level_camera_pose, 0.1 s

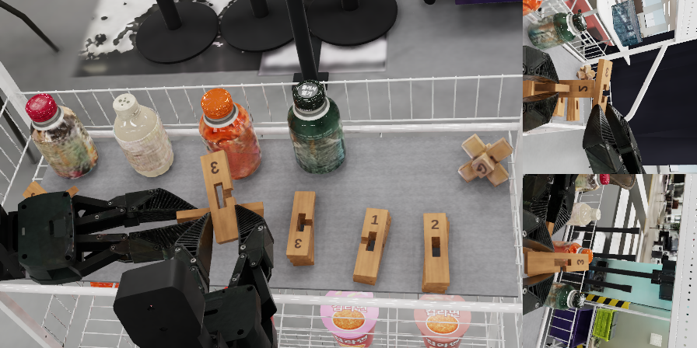R -143 546 356, -7 26 96, 99 -12 10, 24. L -193 590 391, 96 20 17, 14 16 -98, 8. Camera 733, -16 79 59, 98 19 0
R464636339493526596599488510024 L452648348596520517514516402008

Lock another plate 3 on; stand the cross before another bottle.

R464637339494526596599488509000 L452648348596520517514516402000
